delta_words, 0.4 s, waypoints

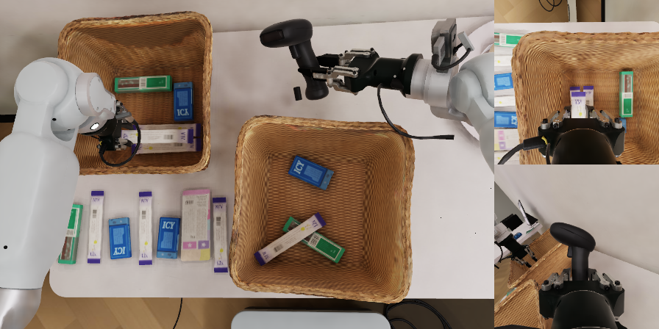R 35 725 288, -87 40 29, 48 52 71, 35. L -321 804 184, -2 100 2, 0 -2 100, 28. Camera 905, -10 98 15, 99 10 0

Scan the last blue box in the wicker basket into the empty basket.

R right 0 tipaway 0 close 35 L left 3 down 62 near 2 tipnear 2 ccw 1 tipleft 1 close 5
